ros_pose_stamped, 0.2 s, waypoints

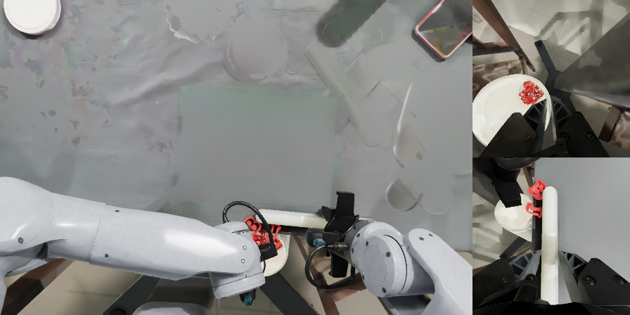R 180 -245 26, 0 33 -95, 100 -4 -1, 26. L 84 -105 -42, -30 -6 -95, -34 94 5, 5. Camera 366 -124 819, -9 4 -99, 4 -100 -5
right_pose: {position: {x: 0.1797, y: -0.2445, z: 0.0260}, orientation: {x: -0.712, y: -0.682, z: -0.115, w: 0.119}}
right_gripper: {position: 0.0260}
left_pose: {position: {x: 0.0838, y: -0.1050, z: -0.0416}, orientation: {x: 0.177, y: -0.972, z: 0.001, w: 0.157}}
left_gripper: {position: 0.0050}

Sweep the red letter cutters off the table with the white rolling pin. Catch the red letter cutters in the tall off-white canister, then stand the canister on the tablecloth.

right_pose: {position: {x: 0.1779, y: -0.2546, z: 0.0257}, orientation: {x: -0.714, y: -0.681, z: -0.117, w: 0.114}}
right_gripper: {position: 0.0000}
left_pose: {position: {x: 0.0849, y: -0.1038, z: -0.0417}, orientation: {x: 0.176, y: -0.972, z: 0.000, w: 0.157}}
left_gripper: {position: 0.0000}
